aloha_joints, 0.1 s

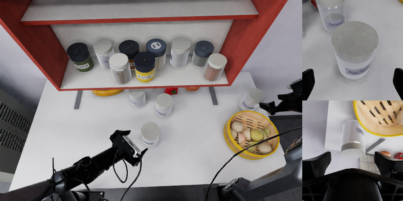R joints -53 106 -79 45 62 -90, 356 -532 149, 60 24 -76, -37 93 0, 98. L joints -48 69 -17 -1 -15 -2, 203 64 123, 54 -62 -57, -75 -66 1, 98. Camera -5 1 803, 51 -1 -86, -3 -100 -1
[-0.834, 1.196, -0.297, -0.012, -0.265, -0.028, 0.98, -0.927, 1.857, -1.383, 0.782, 1.084, -1.574, 0.99]

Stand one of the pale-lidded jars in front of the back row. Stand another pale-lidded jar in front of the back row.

[-0.831, 1.210, -0.302, 0.001, -0.275, -0.037, 1.00, -0.922, 1.864, -1.381, 0.786, 1.078, -1.576, 1.00]
